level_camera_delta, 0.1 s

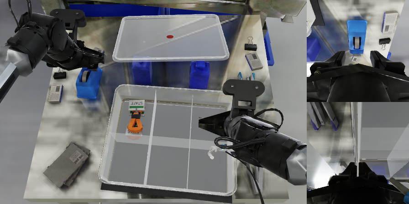R 151 638 304, 6 83 56, -99 0 11, 3. L -216 610 450, 1 94 33, -100 -2 9, 54. Camera 705, -5 87 49, 100 5 0

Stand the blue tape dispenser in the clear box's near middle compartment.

R500500500500500500497 L500503503501501497517
